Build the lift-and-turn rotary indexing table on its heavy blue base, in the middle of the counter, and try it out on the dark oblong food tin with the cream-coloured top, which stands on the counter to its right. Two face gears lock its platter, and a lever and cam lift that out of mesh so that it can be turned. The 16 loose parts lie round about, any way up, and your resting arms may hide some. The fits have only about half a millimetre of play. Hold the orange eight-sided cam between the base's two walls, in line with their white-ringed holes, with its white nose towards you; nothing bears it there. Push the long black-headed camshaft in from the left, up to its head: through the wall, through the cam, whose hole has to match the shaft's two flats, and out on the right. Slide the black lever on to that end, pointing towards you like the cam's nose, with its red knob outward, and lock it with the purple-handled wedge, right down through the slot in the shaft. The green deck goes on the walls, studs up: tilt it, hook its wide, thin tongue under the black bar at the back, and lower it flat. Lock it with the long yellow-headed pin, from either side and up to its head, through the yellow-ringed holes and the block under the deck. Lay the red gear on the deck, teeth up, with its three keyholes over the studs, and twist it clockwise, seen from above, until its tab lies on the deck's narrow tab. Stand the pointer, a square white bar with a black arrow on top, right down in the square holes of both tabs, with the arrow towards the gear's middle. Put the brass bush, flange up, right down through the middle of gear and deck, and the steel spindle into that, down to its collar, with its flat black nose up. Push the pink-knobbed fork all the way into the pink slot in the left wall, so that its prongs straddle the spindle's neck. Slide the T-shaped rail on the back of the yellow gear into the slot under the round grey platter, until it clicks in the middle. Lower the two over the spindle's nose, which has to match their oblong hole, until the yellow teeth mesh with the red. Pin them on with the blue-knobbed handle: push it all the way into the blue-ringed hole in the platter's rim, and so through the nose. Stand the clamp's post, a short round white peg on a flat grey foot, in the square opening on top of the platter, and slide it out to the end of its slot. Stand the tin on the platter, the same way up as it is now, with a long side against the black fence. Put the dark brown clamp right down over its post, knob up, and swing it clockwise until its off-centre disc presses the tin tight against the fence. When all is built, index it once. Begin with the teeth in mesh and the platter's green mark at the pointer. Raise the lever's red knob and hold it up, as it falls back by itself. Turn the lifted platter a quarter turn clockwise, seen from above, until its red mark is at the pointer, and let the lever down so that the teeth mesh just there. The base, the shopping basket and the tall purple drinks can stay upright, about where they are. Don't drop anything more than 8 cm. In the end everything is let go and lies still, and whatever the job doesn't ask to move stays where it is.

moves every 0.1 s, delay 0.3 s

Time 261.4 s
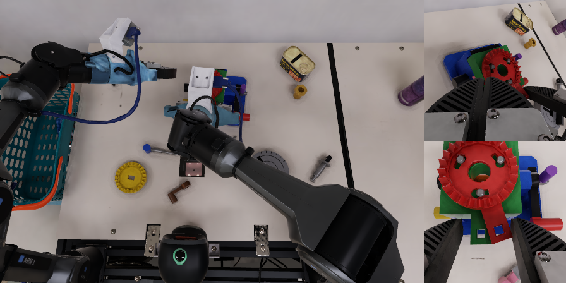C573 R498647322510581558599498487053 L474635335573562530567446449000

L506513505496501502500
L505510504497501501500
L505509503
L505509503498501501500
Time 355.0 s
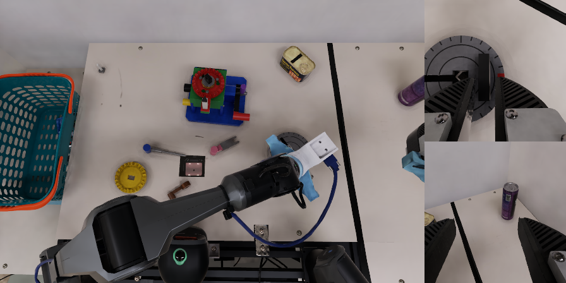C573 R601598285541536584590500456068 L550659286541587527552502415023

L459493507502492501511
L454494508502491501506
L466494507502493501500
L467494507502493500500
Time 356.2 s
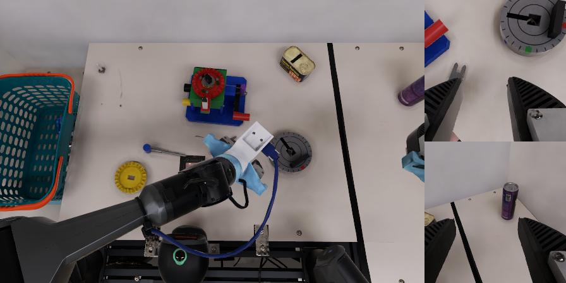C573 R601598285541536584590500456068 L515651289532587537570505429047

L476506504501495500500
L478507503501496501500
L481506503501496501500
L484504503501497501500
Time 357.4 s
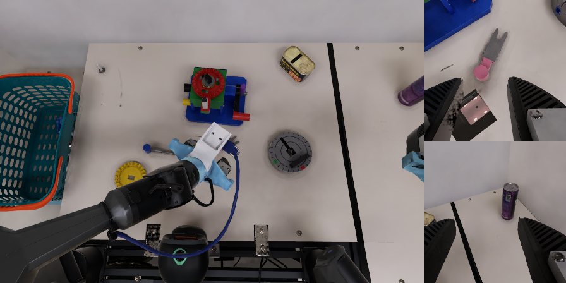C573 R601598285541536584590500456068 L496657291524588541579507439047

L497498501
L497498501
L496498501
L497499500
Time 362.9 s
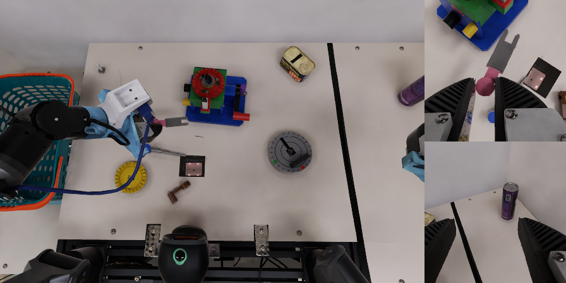C573 R601598285541536584590500456069 L462640307543585531554504416020

L498503535500511495490
L500506536500510495490
L502502523500508496490
L505505519500507496490
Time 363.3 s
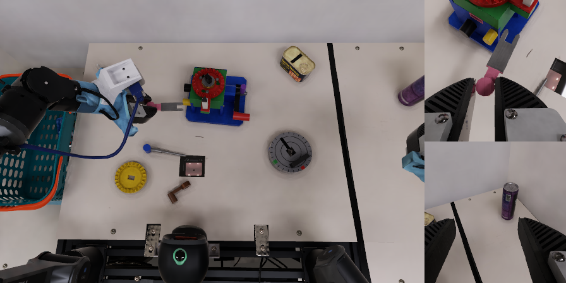C573 R601598285541536584590500456069 L459642320548584527546503411020

L508506517500506496490
L509508518500505496490
L508507515500505496490
L507503512500504496490
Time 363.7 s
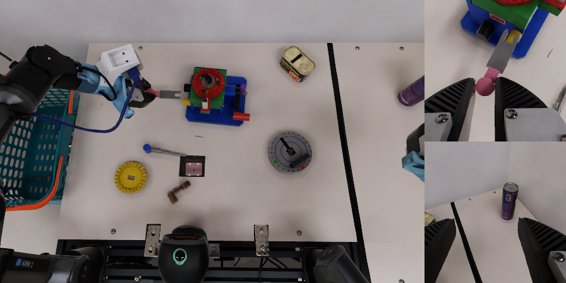C573 R601598285541536584590500456069 L457646330551583524540503408020

L509500508500504496490
L511498505500503496490
L512498503500503496490
L512497502500503496490
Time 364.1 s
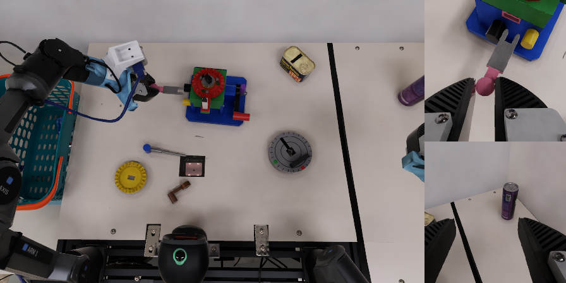C573 R601598285541536584590500456069 L458651337552582522537502407020

L513497502500503496490
L513496502500502497490
L513495502500502497490
L512494500500502497490
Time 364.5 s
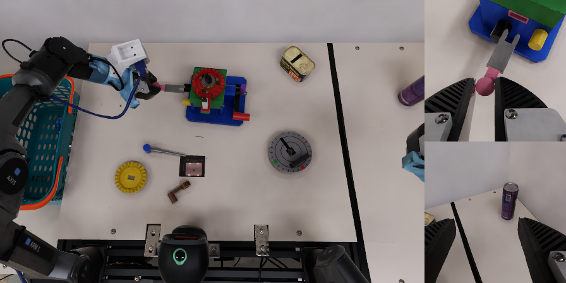C573 R601598285541536584590500456069 L458653339553582522536502407020

L510493499500502497490
L509493498500502497490
L509492497500502497490
L509492497500502497490
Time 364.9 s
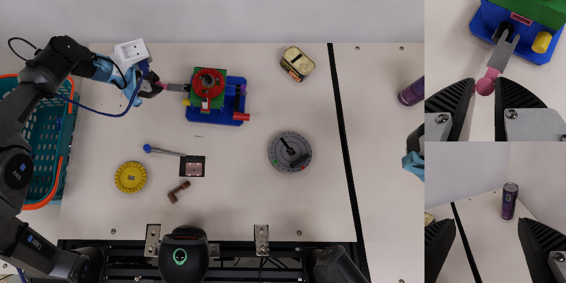C573 R601598285541536584590500456069 L460654340553582521535502406020

L509492496500502497490
L508493496500502497490
L506494497
L503495498
L501496499
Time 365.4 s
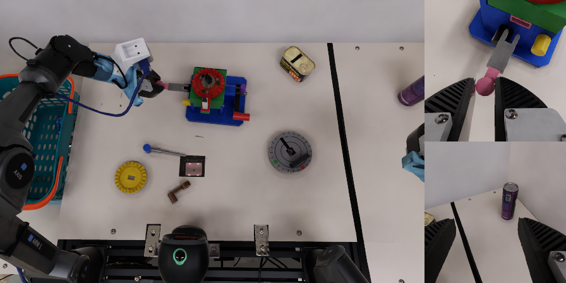C573 R601598285541536584590500456069 L461654340554581521535501406020

L500497500
L500497501
L500498501
hold
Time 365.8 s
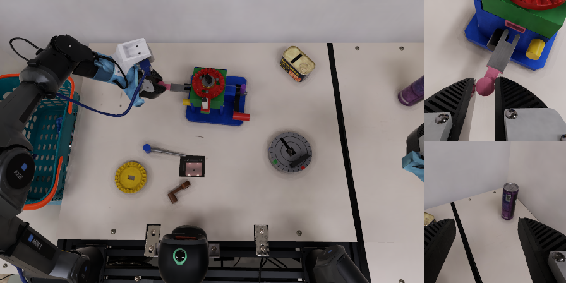C573 R601598285541536584590500456069 L462654339556581520534500406020

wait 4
L500500500499499502490
L501499499498499504490
L503499499498499503490
L503499499499500502490
L501501500500500502490
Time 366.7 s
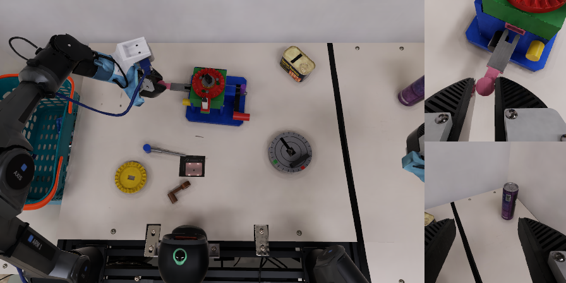C573 R601598285541536584590500456069 L462653340555581520534500406020

L500503502501500503490
L501502500500500502490
L503501498499500500490
L503501498
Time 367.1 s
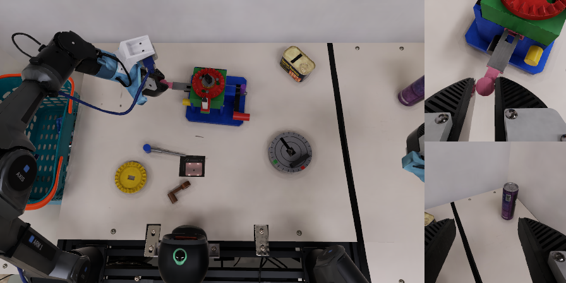C573 R601598285541536584590500456069 L464652340554582520534501406020

L503501499
L502501499
L502501499
L502501499
L503501499
L502501499
L502501499
L502501499
L502501499
L502501499
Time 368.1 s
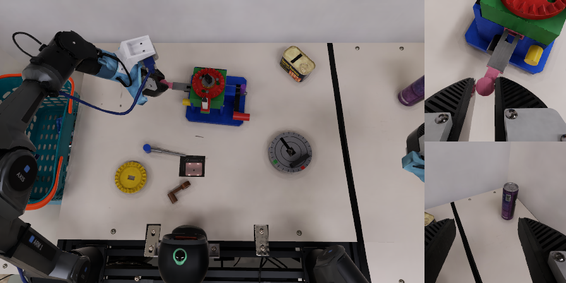C573 R601598285541536584590500456069 L464652340554582520534501406020

L502501499
L502501499
L502501499
L502501499
L502501499
L502501499
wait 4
L502501499501502500490
L503501498501503500490
L503501498500502500490
L503501499499501499490
L502501498
L503501498
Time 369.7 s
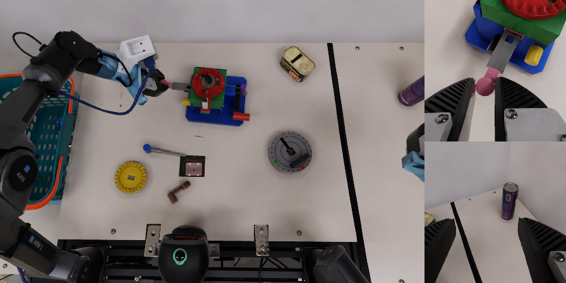C573 R601598285541536584590500456069 L464652340554582520534501406020

L503501498
L502501498
L502501498
L502501498
L502501498
L502501498
L501501498498499499490
L500501498497499498490
L501502498
L503502497498500499490
L502502497
L502501497
L502501497
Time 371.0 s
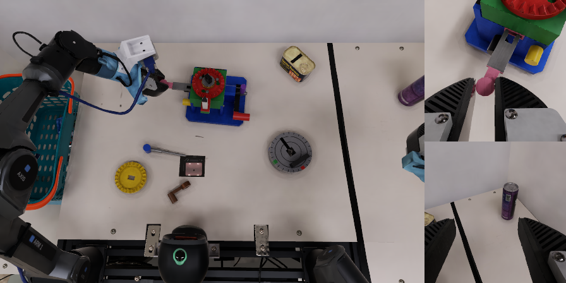C573 R601598285541536584590500456069 L464652340554582520533501406020

L502501497
L502502497
L502502497
L502501497
L502501497
L502502497
L502502496497499499490
L502502497497499499490
L502502497
L502502497
L502502497
L502502497
L502502497
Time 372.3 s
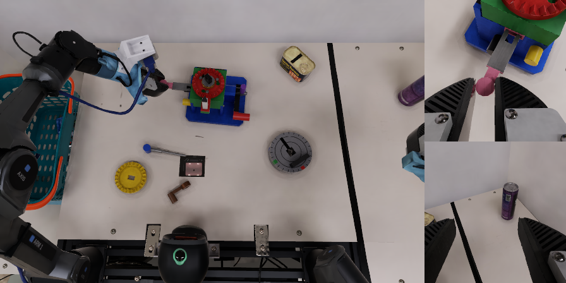C573 R601598285541536584590500456069 L464652340554582519534500406020

L502502497
L502502497
L503502497
L503502496499501499490
L505505496498500500490
L506508496498499501490
L506508496
L509507496
L511506496
L508505497
L502504499
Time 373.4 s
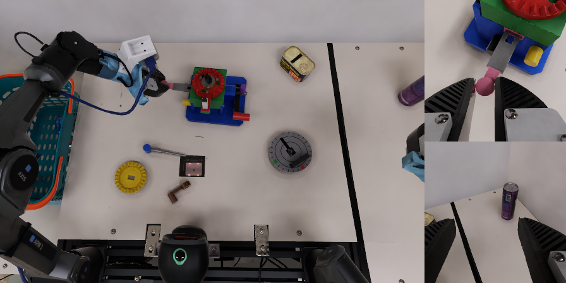C573 R601598285541536584590500456069 L464652340553582519535499406020

L499502500500499501490
L501501502
L501500502
L503500501
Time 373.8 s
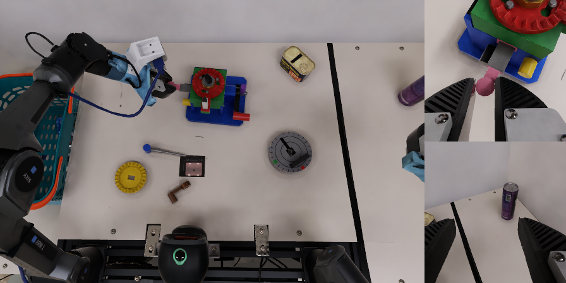C573 R601598285541536584590500456069 L469653339554582519534499406020

L505500501
L505500501
L507501501
L510501501
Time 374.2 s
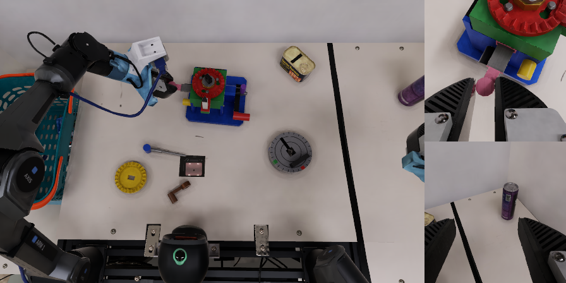C573 R601598285541536584590500456069 L469653339554582518534499406020

L509500501
L510500501
L510501500
L508500501
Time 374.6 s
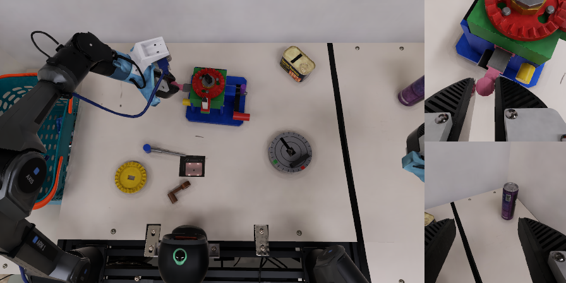C573 R601598285541536584590500456069 L471653339553583519534499406020

L508500501
L508500501
L509500501
L510500501
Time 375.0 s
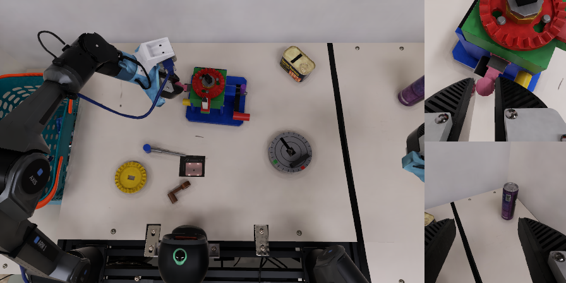C573 R601598285541536584590500456069 L474653338553583518534499406020

L511500501
L511500501
L511500501
L513500501
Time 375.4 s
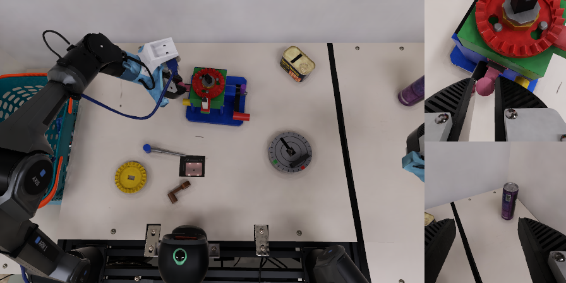C573 R601598285541536584590500456069 L476653338553583518534499406020

L514500501
L515500500501498499490
L517500500
L500500500500500500490
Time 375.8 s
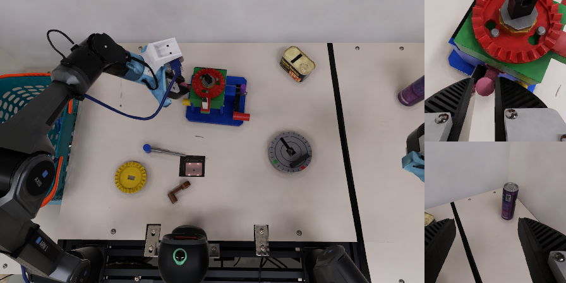C573 R601598285541536584590500456069 L477653338552583519534499406020

L500500500
L500500500
hold
L500499501501500500514
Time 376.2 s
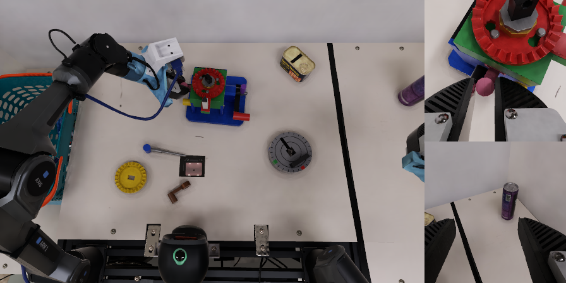C573 R601598285541536584590500456069 L478653338552584519535499406020

L500499501501500500509
L501500501501500500507
L497500502
L497500502
L497500502
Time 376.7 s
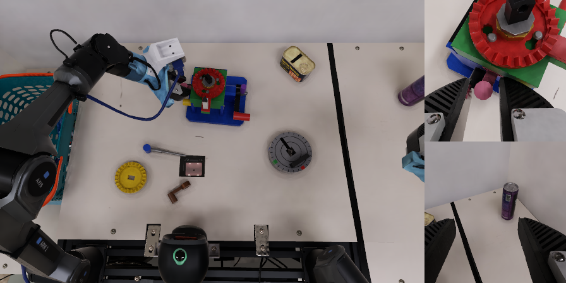C573 R601598285541536584590500456069 L479652338552583518534499406028

L497500502
L497500502
L497500502
L498500502
L498500501
L498501501
L498501500
hold
hold
hold
L498499501
L498499501
L499499501
L499499501
L499499501
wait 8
L491485498
L483472495501499500500
L485456494505499499500
L489448494508499499500
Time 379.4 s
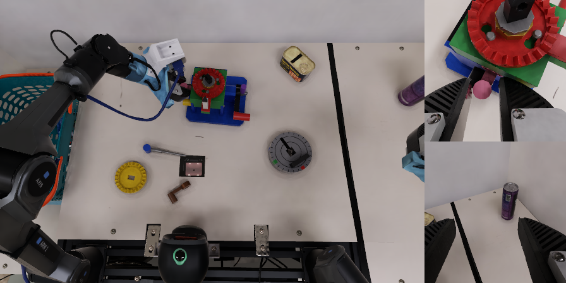C573 R601598285541536584590500456069 L479652337552583518534499406028

L503448490510497500500
L513452485509496501500
L525469478505495503507
L530483478503494503507
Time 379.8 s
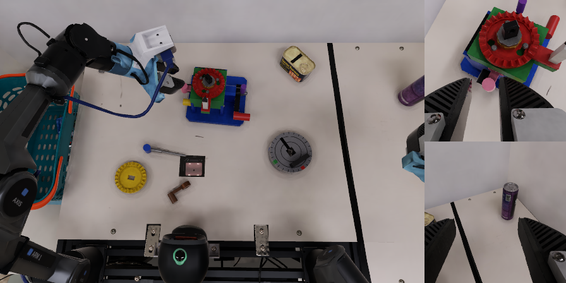C573 R601598285541536584590500456069 L476637337554580526536506407028

L530494479502493503500
L530500479501493502500
L531501480502492502500
L532501480502492501500
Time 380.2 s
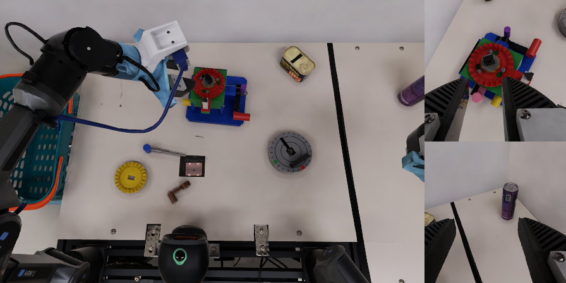C573 R601598285541536584590500456069 L485625329551579533539513409034

L523500487502494501500
L524500487503495499500
L527500486503495498500
L532499482504495497505
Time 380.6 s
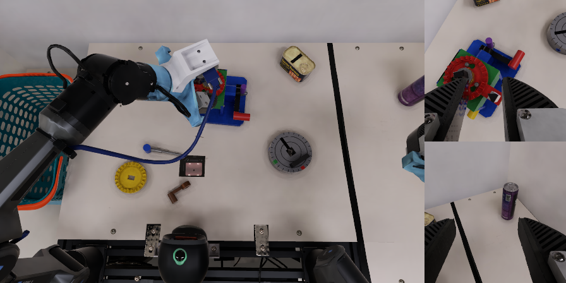C573 R601598285541536584590500456069 L495625321548580537543515411034

L525499487503496497505
L525498487503496496500
L528498485503496495500
L534498481504496494500
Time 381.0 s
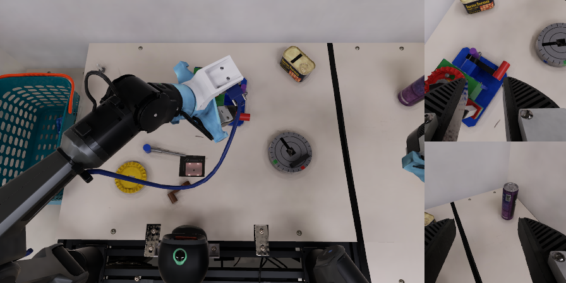C573 R601598285541536584590500456069 L504626314547579540547516413036

L527498486504497495500
L528498487503498493500
L530499486502498492500
L536500481502499491500
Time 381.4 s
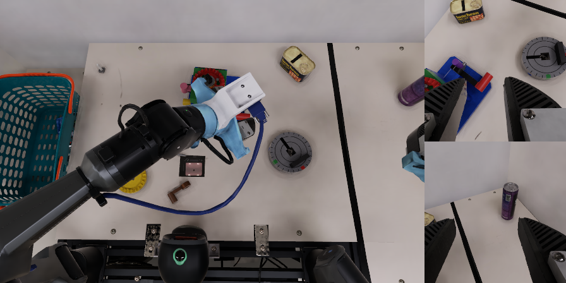C573 R601598285541536584590500456069 L515626306549575544551516415039

L529502486502499494500
L530505485501500493500
L532507484500500493500
L537507480500500491500
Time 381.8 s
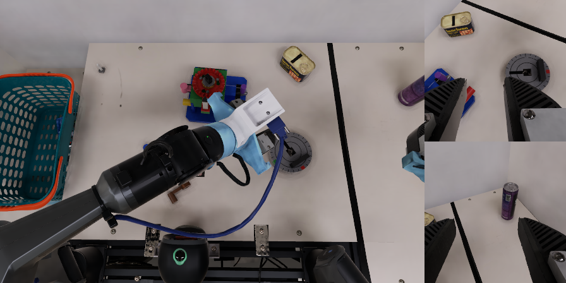C573 R601598285541536584590500456069 L523624301555570546554513417039

L530506484500500493500
L529512485499501494500
L530519484497502495500
L531523483497502495500
